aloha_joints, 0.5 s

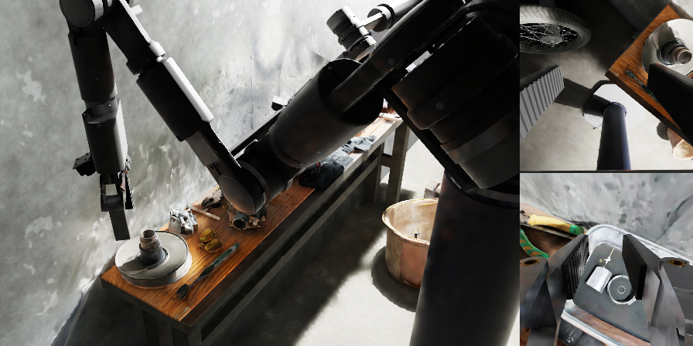R joints -29 73 2 -94 23 66 63, 550 -105 79, 62 22 -75, 40 -91 6, 32. L joints -129 -105 89 -103 23 145 -32, 451 416 218, -7 2 -100, 66 -75 -6, 74. Camera -120 886 774, 47 -69 -55, -83 -56 0
[-2.251, -1.840, 1.552, -1.796, 0.406, 2.525, -0.556, 0.99, -0.515, 1.277, 0.029, -1.647, 0.408, 1.157, 1.093, 0.43]

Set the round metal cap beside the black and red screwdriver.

[-2.251, -1.840, 1.552, -1.796, 0.406, 2.525, -0.556, 0.99, -0.521, 1.144, -0.049, -1.798, 0.279, 1.139, 1.314, 0.44]
